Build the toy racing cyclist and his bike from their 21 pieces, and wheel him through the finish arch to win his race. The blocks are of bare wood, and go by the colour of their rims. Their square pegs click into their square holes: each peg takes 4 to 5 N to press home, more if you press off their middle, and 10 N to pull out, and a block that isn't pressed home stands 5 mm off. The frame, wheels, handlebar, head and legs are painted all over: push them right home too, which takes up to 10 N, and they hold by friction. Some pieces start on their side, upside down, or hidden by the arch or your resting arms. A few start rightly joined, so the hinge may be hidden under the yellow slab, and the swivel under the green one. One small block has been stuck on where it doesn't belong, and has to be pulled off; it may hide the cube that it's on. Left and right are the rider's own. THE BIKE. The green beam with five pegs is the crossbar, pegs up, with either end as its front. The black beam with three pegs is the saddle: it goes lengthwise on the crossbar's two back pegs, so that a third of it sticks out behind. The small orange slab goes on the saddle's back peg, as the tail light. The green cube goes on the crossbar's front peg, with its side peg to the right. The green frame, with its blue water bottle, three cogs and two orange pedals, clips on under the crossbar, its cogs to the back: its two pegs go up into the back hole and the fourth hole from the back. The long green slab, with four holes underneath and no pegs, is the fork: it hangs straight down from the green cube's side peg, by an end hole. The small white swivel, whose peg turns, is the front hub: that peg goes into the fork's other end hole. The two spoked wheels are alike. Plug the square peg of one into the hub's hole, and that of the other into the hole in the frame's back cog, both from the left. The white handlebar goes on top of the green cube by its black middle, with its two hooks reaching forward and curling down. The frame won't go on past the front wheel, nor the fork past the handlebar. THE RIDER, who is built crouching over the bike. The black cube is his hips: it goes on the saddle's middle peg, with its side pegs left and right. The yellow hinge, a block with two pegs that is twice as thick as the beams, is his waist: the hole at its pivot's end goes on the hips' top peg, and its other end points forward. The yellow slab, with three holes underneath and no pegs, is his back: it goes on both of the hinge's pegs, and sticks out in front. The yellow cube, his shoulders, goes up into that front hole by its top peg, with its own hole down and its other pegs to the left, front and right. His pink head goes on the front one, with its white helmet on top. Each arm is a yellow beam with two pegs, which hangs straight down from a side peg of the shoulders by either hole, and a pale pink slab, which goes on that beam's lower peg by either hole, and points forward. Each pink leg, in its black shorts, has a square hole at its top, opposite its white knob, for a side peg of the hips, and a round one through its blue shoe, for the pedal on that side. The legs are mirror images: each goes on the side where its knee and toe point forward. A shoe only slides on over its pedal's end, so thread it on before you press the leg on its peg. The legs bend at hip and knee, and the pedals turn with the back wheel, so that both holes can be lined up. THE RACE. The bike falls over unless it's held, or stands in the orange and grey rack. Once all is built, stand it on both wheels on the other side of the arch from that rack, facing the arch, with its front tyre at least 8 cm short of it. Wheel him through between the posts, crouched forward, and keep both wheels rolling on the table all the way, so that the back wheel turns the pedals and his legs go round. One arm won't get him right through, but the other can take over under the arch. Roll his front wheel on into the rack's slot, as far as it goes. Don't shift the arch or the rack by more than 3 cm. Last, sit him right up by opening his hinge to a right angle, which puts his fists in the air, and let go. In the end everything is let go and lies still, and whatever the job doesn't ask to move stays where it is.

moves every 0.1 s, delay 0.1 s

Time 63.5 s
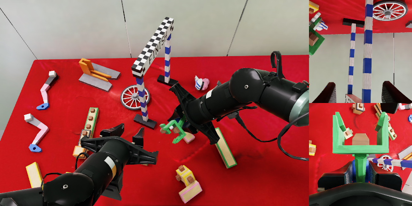C558 R507626312442581512442449563024 L480618304526555579404510525043

R501495504503501501490 L471523516482462478500
R500497503 L470523515483461478500
L471523512484461478500
L472522510485460477500
L472522508487460478500
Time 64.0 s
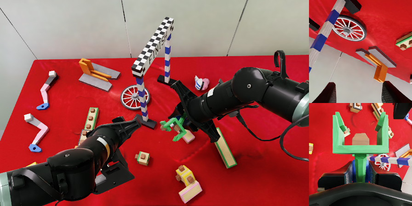C558 R507625313442580514443447563024 L468626310503568574413538469043

L473521507488459478500
L474521506488459478500
L475520504489458478500
L476520502490458479500
L477519501491458479500
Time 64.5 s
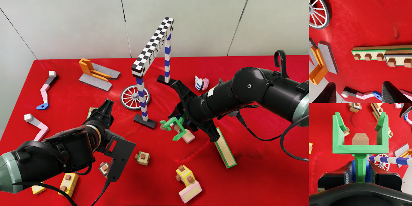C558 R507624313441580515443447562024 L457633313485579560457549425043

L486514500494471485500
L494509499496484491500
L500505499498493496500
L501503499499496498500
L501503499499497498500
